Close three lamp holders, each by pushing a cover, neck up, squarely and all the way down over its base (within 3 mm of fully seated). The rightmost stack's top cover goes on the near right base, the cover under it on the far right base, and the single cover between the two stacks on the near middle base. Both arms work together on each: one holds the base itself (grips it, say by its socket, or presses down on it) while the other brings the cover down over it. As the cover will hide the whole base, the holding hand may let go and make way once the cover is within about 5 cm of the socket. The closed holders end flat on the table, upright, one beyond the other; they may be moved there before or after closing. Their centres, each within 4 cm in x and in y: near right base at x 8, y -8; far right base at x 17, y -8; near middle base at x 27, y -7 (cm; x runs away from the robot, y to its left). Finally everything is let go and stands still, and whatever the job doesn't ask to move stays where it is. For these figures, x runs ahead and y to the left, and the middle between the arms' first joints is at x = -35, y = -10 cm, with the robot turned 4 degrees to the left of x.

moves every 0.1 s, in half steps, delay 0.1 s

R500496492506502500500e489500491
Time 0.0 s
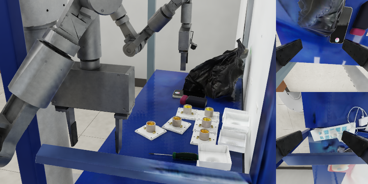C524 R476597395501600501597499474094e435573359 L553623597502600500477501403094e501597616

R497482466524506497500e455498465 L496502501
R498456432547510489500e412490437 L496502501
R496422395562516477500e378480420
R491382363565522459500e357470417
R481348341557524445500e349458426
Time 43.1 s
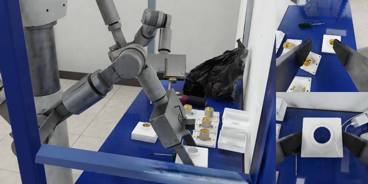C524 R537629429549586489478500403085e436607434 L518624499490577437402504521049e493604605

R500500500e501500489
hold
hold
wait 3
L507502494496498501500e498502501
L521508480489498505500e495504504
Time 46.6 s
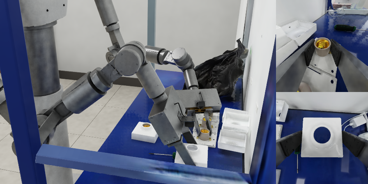C524 R537628429549586488477500403085e436606433 L557645484509545411400501491032e488606603

L486492495
L465462485
L445432474
L462454482
L489490497e500502508
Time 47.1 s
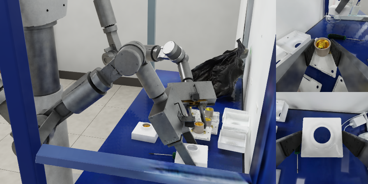C524 R537628429549586488477500403085e436606433 L550635480509545411400501490032e485608603

Le507498511
hold
hold
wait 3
L460524497e479514514
L376562488500506500490e439540542
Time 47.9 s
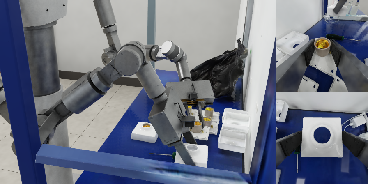C524 R537628429549586488477500403085e436606433 L548635480509545411400501490032e483609604

L350568490500508500490e430542548
L416538496e462522527
L482508501
hold
hold
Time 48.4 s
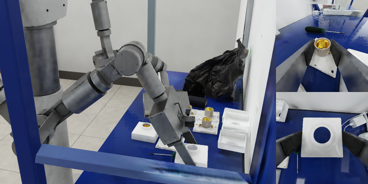C524 R537628429549586488477500403085e436606434 L527645478506545411400501494032e474615611

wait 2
R499500513e501500502
R500500544502502499490e504498507
R498500582502504501490e508494514
R492502612503504503490e514492521
R485504625502504501490e515490523
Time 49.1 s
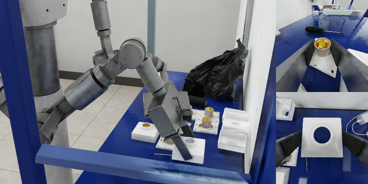C524 R536628441548587488474501403085e437606435 L527645478506545411400501494032e474615611

R476506623500506500490e515490523
R473510611498508501490e517488522
R474510592496506501490e515488519
R477508567496504499490e513490515
R484504540e507496509
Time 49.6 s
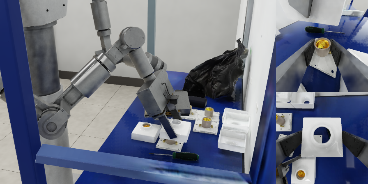C524 R530630469547587485468501405085e441603441 L527645478506545411400501494032e474615611

R494502514e503498503
hold
hold
hold
hold
L501502502500502500522
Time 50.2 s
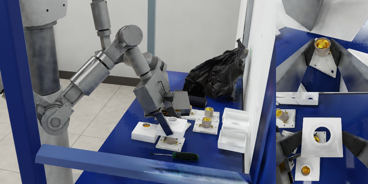C524 R528631473547587484468500405085e442603441 L527645478506545411400501494032e474615611

L501500502500500500522
L501500502500500500510
hold
hold
hold
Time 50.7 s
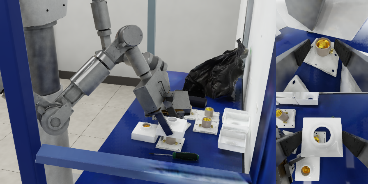C524 R528631473547587484468500405085e442603441 L527645478506545411400501494053e475615612

hold
L502498516e506498513
L511488553501504502500e520494549
L515474593501510502500e536484584
L512464613502514499500e541476605
L505460602501514498500e535472598
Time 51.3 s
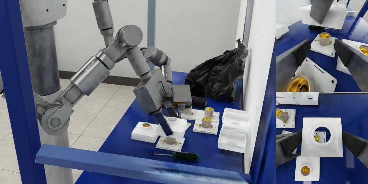C524 R528631473547587484468500405085e442603441 L529641491501545411400500499053e479613622

L503470570499508498500e522478566
L500488529e508490529
L500498506
hold
hold
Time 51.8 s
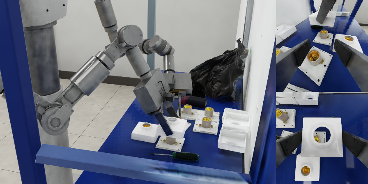C524 R528631473547587484468500405085e442602442 L530636503497545411400502504053e483610635

hold
R502508508499502502490e505496505
R506526521496500509490e517486510
R509542533495496514490e528476513
R507550533494496516490e535470513
R504546524492500515490e533470514
R504528513494500510490e524478512
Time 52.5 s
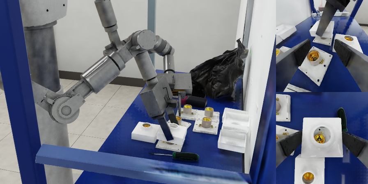C524 R530641478538591481469493405085e447598444 L530636503497545411400501504053e483610635

R504510505e510490506
hold
hold
hold
hold
R499506502499500498490 L500500500500500500540
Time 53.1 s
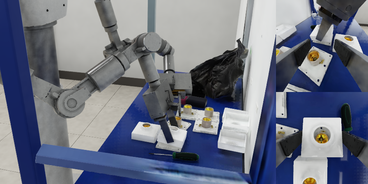C524 R530643479535591479469490405085e449596445 L530636503497545411400501504053e483610635

R497514505501500496490 L500500500500500500540
R497518505503500495490 L500500500500500500522
R494512502
R491508496501500496490e496508478
R490504494e497508474
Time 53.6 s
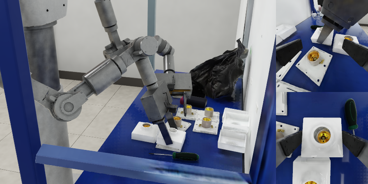C524 R529646480538590481469493405085e447598444 L530636503497545411400501504093e483610635

R490504492501500496490
R493506496504502493490
R495510495506500490490
R497510497506500490490
R495510497506500490490e484516471
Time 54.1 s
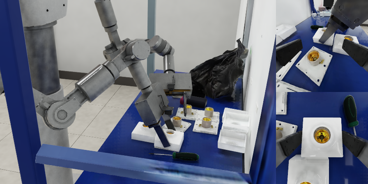C524 R527647479544588484469498405085e443602439 L530636503497545411400501504093e483610635

R498508499502500493490e494506477
R499508496
R499508498
R500508500
R498510501
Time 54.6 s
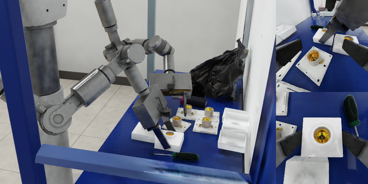C524 R528648479548586485469501405085e442604435 L530636503497545411400501504093e483610635

R500500500
R500500500
R498504501
hold
R498504499
R503502510
R506502523
R506502521
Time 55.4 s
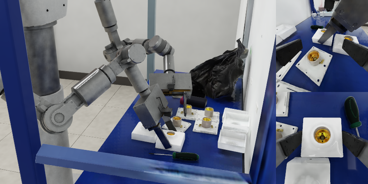C524 R529648480549586484469500405085e442604436 L530636503497545411400501504093e483610635

R500500500
R500500500
R501498502
hold
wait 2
R500496500500500500514
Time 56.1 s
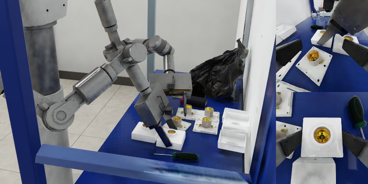C524 R529648482548586485469501405086e442603438 L530636503497545411400501504093e483610635

R500492500500500500509
R500494500
hold
R500460500
R500422500e538470494
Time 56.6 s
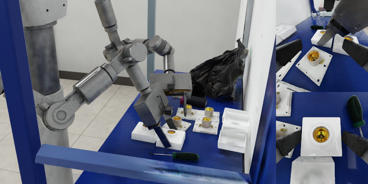C524 R528647481548587484468500405094e443602438 L530636503497545411400501504093e483610635

R523422494499500498460e547460491
R542436486499500498460
R526466491500500500474
R508488498500500500491
R500500500500500500495
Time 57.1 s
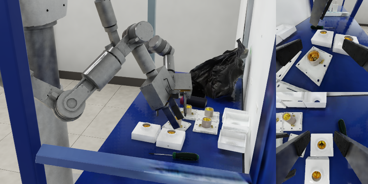C524 R534631480548586485468501405053e452595437 L530636503497545411400501504093e483610635

hold
hold
hold
R514500498e502498499
R547502491498502492500e511490501
R588502482496504485500e517482502
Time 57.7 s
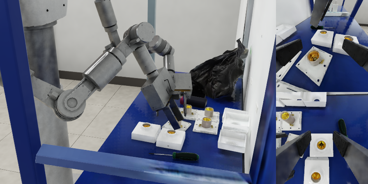C524 R536632479549586484468501405050e453594437 L530636503497545411400501504093e483610635

R618502469495504481500e524476504
R632500459494504479500e526470505
R628498454492502477500e527468507
R614496454490502480500e524470506
R587494461492500486500e521474507
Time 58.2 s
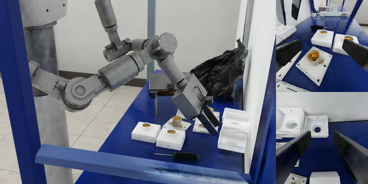C524 R566633470562575478465501406050e458588438 L530636503497545411400501504093e483610635

R552494477495500491500e514484505
R520498490e504494501
R506498498
hold
hold
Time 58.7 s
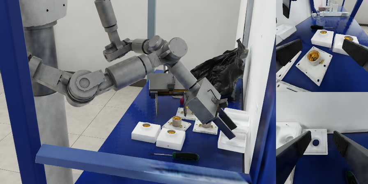C524 R576632466566571475465500406050e461585439 L530636503497545411400501504093e483610635

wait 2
R500508492500500500484
R500518484500500500484
R499520480500500500493
R498520478
R499518482
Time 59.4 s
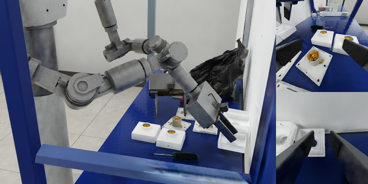C524 R576635463566570475465500406035e460587437 L530636503497545411400501504093e483610635

R499522490
R499526496e489510513
R499530498e488510516
R499530498
R500516500
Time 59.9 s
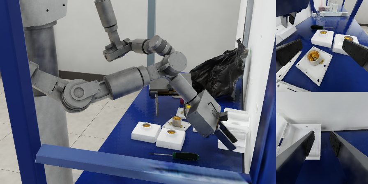C524 R576642461567570475465500406034e457589437 L530636503497545411400501504093e483610635

R500504500500500500465
R500500500500500500465
R500500500500500500484
hold
hold
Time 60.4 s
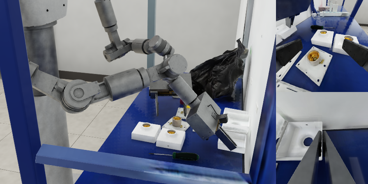C524 R576643461566571475465500406001e457590437 L530636503497545411400501504093e483610635

hold
R496498493
R494496485
R493484481
R491472482
R484440488
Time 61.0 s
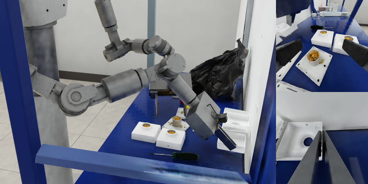C524 R575640458567570475465500406001e456590435 L530636503497545411400501504093e483610635

R479412491
R475402499
R469404502
R460412511e503496510
R451418518e499500519
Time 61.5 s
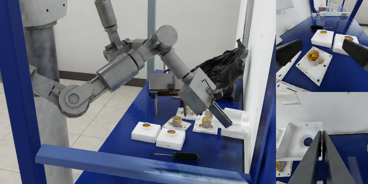C524 R568618458567570475465500406001e458589431 L530636503497545411400501504093e483610635

R468456513
R493488504
hold
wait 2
R494510510504500501499e495506504
R484530540523500502499e480520510
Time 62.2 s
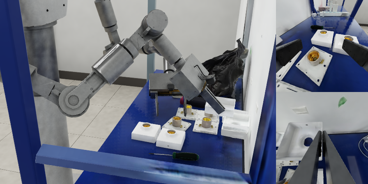C524 R562610460567571476465501406001e456590433 L530636503497545411400501504093e483610635

R468554579547502506499e461538517
R452566611569504508499e442552522
R438562629586510510499e423564528
R430544629599518512499e406568534
R429518613608526516499e394566538
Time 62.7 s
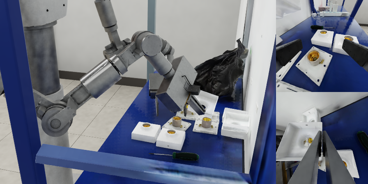C524 R551623485562577516458549424001e443601439 L530636503497545411400501504093e483610635

R436494584611536519499e385560540
R446476544609542520499e381552541
R457466502605546519499e380542539
R467468462595548521499e387532535
R474474435582546519499e399520532
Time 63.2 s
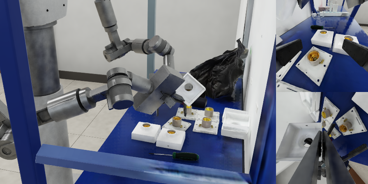C524 R537618498567547558435575514001e414615448 L530636503497545411400501504093e483610635

R477484425566542515499e414514526
R479494433549532511499e433508521
R488498456527518507499e462502513
R495500483511506503499e487500504
hold
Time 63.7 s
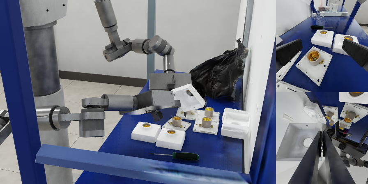C524 R533615483579528555439550562001e397618454 L530636503497545411400501504093e483610635

hold
hold
hold
L515480494496494516500e505500486
L542428480487482551500e516498452
L556380468478478577500e523494427
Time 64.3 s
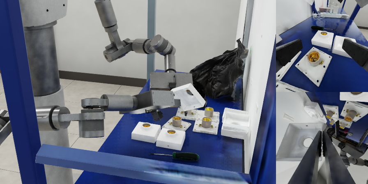C524 R533614483579527555440549563001e397618454 L532633502495543410400490500093e484609633

L540390472478486562500e520492438
L517446485489496526500e509496473
L503488495
hold
hold
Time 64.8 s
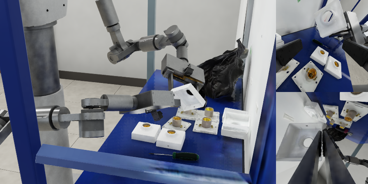C524 R533614483579527555440549563001e397618454 L539616498491530405410457495093e487608621

hold
L514486482494496514500e498500471
L533454439482488548500e500498409
L536422405473488576500e500488363
L518426416474496563500e501482382
L503460460487500527500e500490446
L500490492
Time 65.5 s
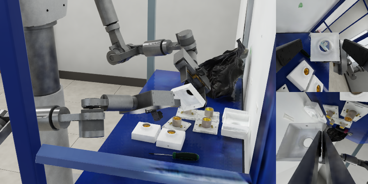C524 R533614483579527555440549563001e397618454 L544604483488510401436423500093e487606601

hold
hold
hold
L490508488e496502499
L470520465498500501500e486508495
L463522463496500499500e484510496
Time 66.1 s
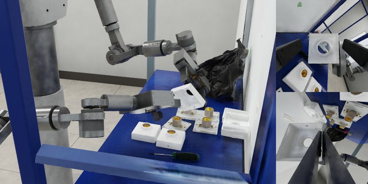C524 R533614483579527555440549563001e397618454 L543604481488509401437422501093e486606600

L478512481e491506498
L495504495
hold
hold
hold
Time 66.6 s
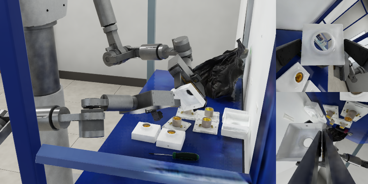C524 R533614483579527555440549563001e397618454 L538607477488507401437422502093e484608600

hold
L500500500500500500476
L500500500500500500476
L502500499500500500485
L500500500500500500485
L500500500500500500485
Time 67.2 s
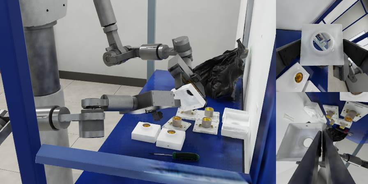C524 R533615483579527555440549563001e397618454 L538607477488507401437422502086e484608600

R500500500500500500540 L502500501
R500500500500500500540 L502496501
R500500500500500500531 L502496501
R500500500500500500509e497508476 L501498502e511496511
Re496508476 Le510498512
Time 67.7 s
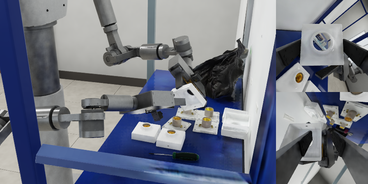C524 R533615483579527555440549563046e397618453 L539606477488507401437422502086e484608600

hold
hold
hold
L518472526
L534442555
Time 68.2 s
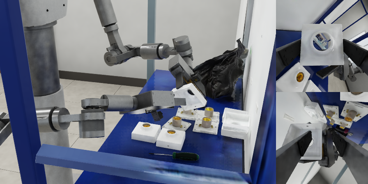C524 R533615483579527555440549563047e397618451 L539606478488507401437422502086e486607602

L543430565
L541430565
L525458539
L507488511
hold
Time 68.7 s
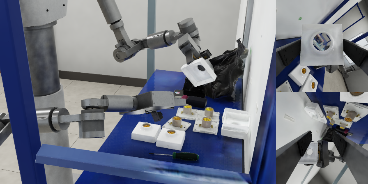C524 R533615483579527555440549563047e397619451 L549591491489507401437423502086e493603611

hold
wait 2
R500504506493498498500e500500500
R500512521478494494500e503502495
R499524540457486487500e509502487
R498536554438478480500e514504482
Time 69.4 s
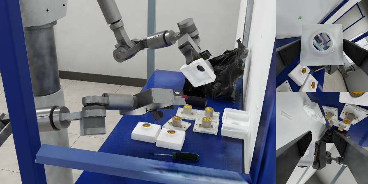C524 R533617486578531554439558554047e397619450 L548591491489507401437423502086e493604611

R496544559422472474500e520504476
R495548557410466469500e523504471
R495552551403462463500e526504466
R495548541397460456500e525504462
R496542530392458453500e526502460
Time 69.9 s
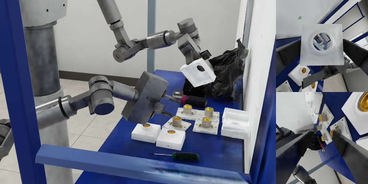C524 R532629500576548544458588475047e402620443 L548591491489507401437423502086e493604611

R498534523394456453500e528500459
R498524517400458453500e528500459
R497516511407462455500e524498460
R498508509418466460500e523498464
R498504509433472467500e519496472
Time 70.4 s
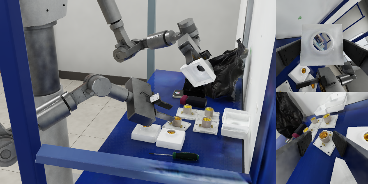C524 R531636506584548527512533406047e408620433 L548591491489507401437423502086e493604611

R498502507449480475500e513498478
R499500504471488485500e509498487
R500498500490496494500e502500493
hold
hold
